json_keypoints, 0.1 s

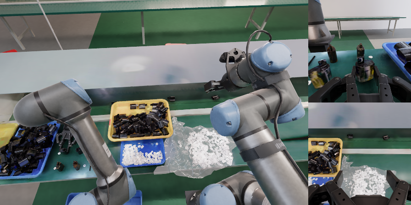R 372 -304 413, 49 2 -87, 3 -100 -1, 87. L 325 481 24, -96 11 -26, 11 99 1, 38. Camera -89 -11 908, 64 -3 -77, -6 -100 -1
{"right": {"points": [313.7, -307.0, 517.2, 370.8, -250.5, 413.2, 374.1, -357.9, 412.1]}, "left": {"points": [440.7, 468.2, 54.8, 328.6, 509.9, 24.1, 322.3, 452.2, 23.7]}}

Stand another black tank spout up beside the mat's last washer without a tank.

{"right": {"points": [313.7, -307.1, 517.3, 370.8, -250.5, 413.2, 374.1, -358.0, 412.2]}, "left": {"points": [438.7, 468.4, 55.4, 327.0, 516.2, 25.6, 319.4, 446.4, 25.3]}}
